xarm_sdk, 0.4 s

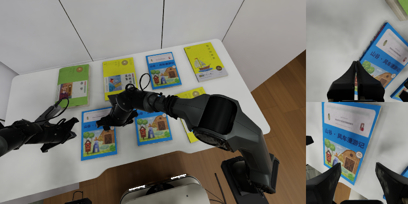R 282 131 56, -7 43 -90, 19 -88 -44, 71. L 288 312 45, 13 -18 -98, 49 -85 22, 0. Camera 93 9 664, 39 -9 -92, -23 -97 0
right.set_servo_cartesian([281.9, 131.4, 55.9, -154.0, -1.1, 11.5])
right.set_gripper_position(601)
left.set_servo_cartesian([287.9, 311.7, 44.6, 167.3, -1.6, 30.2])
left.set_gripper_position(0)

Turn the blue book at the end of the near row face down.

right.set_servo_cartesian([287.0, 161.5, 28.2, -155.6, 2.6, 11.5])
right.set_gripper_position(594)
left.set_servo_cartesian([301.0, 313.5, 14.2, 165.8, 3.5, 36.6])
left.set_gripper_position(3)
